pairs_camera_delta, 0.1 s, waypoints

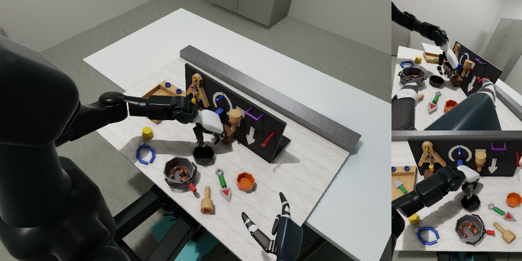R 185 193 726, -33 -69 64, 87 -48 -7, 95, tips -2 28 199, 4 137 199, -12 80 139, -35 88 135, -57 99 133. L 61 53 1070, -7 82 56, 91 -17 36, 28, tips -16 82 184, -7 163 173, 5 111 123, 28 117 119, 51 127 115. Camera 942, 0 -63 -77

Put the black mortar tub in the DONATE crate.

R: position x=+0 y=+0 z=+0 rotation rx=+0.1 ry=-0.1 rz=-0.1 grip=+1 thumb thumb_x=+0 thumb_y=+0 thumb_z=+0 index index_x=+0 index_y=+0 index_z=+0 ring ring_x=+0 ring_y=+0 ring_z=+0 | L: position x=+4 y=+11 z=+6 rotation rx=-1.3 ry=-0.6 rz=-0.1 grip=-2
